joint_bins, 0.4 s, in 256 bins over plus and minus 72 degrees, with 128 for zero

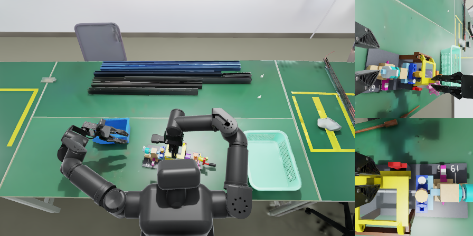R joints -106 -10 107 -95 -110 74 -7, 354 18 169, -3 0 -100, 99 -16 -3, 18. L joints 86 123 35 -56 85 -45 -77, 444 324 195, -1 -87 -50, -100 1 0, 39. Camera -161 -12 1384, 54 1 -84, 1 -100 -1

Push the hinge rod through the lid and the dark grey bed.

127 129 131 128 128 125 129 0 128 128 128 128 128 128 128 95
